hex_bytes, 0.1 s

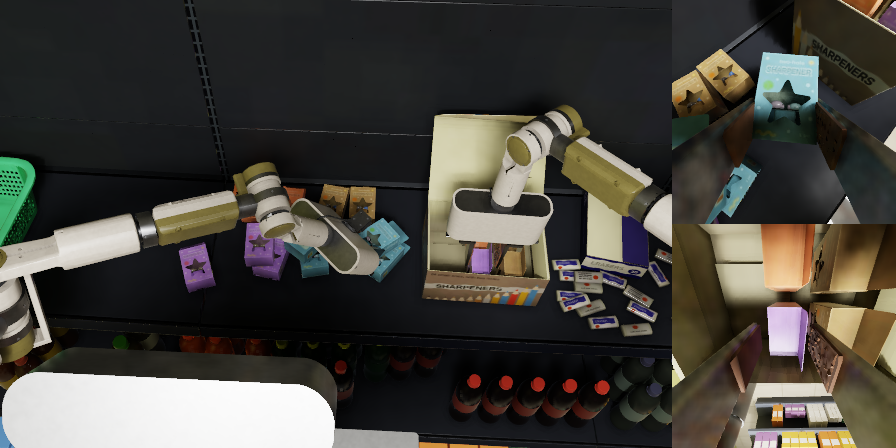R 257 989 600, 0 100 2, 100 0 -9, 44. L 53 999 633, 45 80 40, 65 1 -76, 47. Camera 1083, 0 83 56, 100 0 0

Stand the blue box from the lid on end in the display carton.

8008047BC8048067F156081F7E97B682A86D7F4781
